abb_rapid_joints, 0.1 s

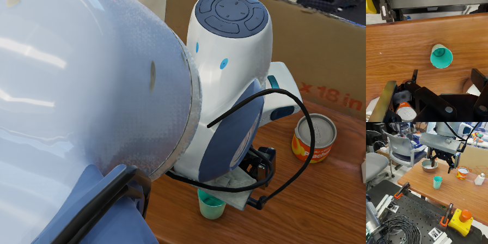R joints 0 6 1 -146 -2 152 3, 456 6 128, 0 -1 -100, 0 100 -1, 88. Camera 107 -126 900, 44 24 -86, 48 -88 0
MoveAbsJ [0.3,5.6,0.6,-146.3,-2.1,152.0,2.6], vmax, fine, tool0;
g_MoveTo 87.7;

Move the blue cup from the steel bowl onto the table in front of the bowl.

MoveAbsJ [0.2,5.0,1.0,-147.2,-0.4,152.0,1.6], vmax, fine, tool0;
g_MoveTo 88.2;
